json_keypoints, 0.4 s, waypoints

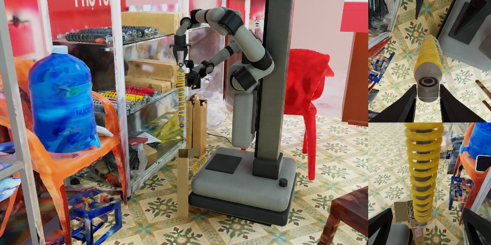R 298 24 616, -1 97 -26, 100 1 0, 81. L 296 86 750, -2 1 -100, -92 -39 1, 26. Camera -362 1679 1071, 35 -87 -34, -93 -37 0
{"right": {"points": [299.6, -91.6, 646.5, 247.6, 23.7, 615.7, 348.6, 25.1, 615.8]}, "left": {"points": [297.7, 85.6, 869.5, 274.5, 77.3, 749.8, 316.8, 95.3, 749.2]}}

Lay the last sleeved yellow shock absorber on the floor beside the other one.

{"right": {"points": [295.5, -37.9, 631.1, 251.1, 77.7, 600.8, 337.2, 78.6, 600.6]}, "left": {"points": [297.7, 85.6, 869.5, 286.4, 82.4, 749.7, 304.8, 90.2, 749.4]}}
